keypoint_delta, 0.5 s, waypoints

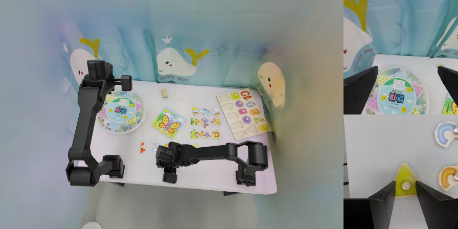R -12 932 196, -33 94 5, 15 0 99, 29. L -251 653 512, 1 62 78, 100 1 -2, 86. Camera 953, 1 89 46, 100 -1 0

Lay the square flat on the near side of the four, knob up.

R500476499500499505499499496 L500500500500500500500500500
